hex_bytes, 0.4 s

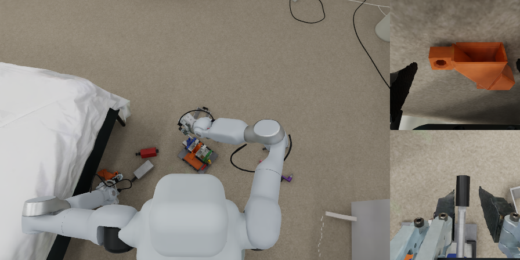R -71 1322 492, -39 87 31, 62 0 78, 28. L -512 1465 220, -23 87 44, -88 0 -47, 101. Camera 1495, 0 94 34, 100 0 0

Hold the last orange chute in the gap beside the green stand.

800800800800800800B868037FD88E80080080000B
